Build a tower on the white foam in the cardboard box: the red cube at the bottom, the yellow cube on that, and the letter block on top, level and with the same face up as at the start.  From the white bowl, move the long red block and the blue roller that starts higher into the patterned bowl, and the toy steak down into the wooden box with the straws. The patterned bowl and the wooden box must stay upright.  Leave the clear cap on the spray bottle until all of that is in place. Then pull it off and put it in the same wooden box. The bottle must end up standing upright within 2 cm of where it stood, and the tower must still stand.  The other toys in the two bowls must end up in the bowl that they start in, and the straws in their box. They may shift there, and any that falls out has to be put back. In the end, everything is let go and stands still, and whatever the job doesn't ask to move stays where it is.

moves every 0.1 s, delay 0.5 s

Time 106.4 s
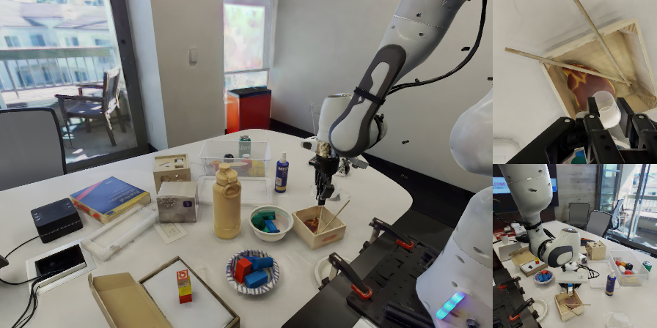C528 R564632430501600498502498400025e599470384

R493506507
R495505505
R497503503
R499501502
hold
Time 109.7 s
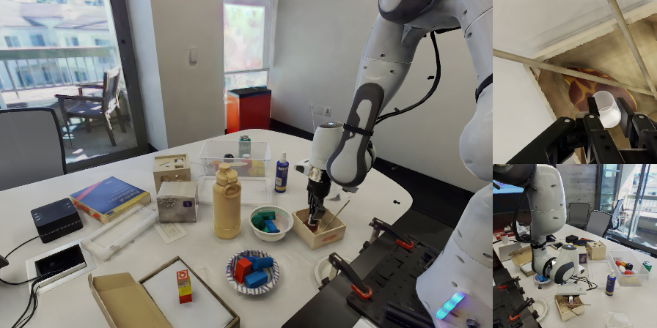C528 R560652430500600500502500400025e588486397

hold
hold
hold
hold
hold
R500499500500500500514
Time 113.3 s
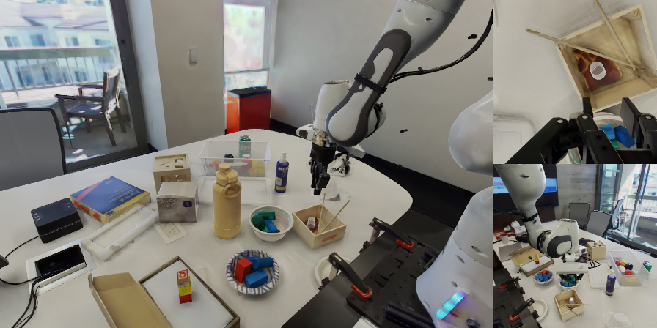C528 R559622432500600502501502400035e599465378

hold
hold
hold
hold
hold
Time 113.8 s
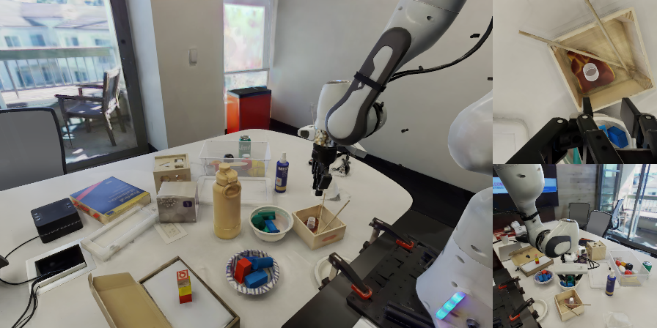C528 R560622431500600500502500400035e600464377

hold
hold
hold
hold
hold
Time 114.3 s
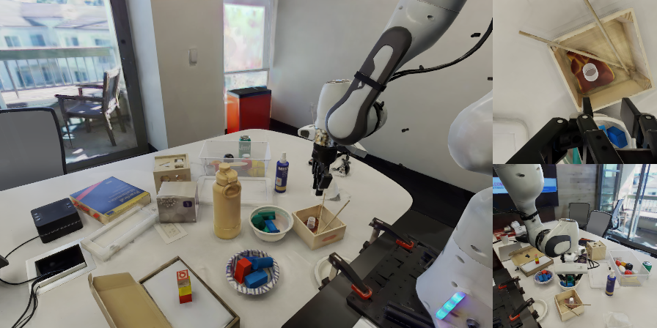C528 R560621431500600500502500400035e600464377

hold
hold
hold
hold
hold
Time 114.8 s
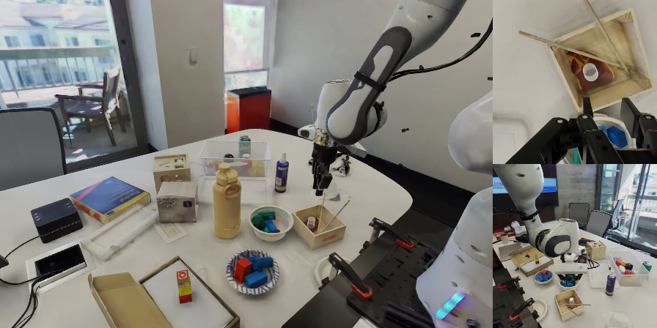C528 R560621431500600500502500400035e600464377

done
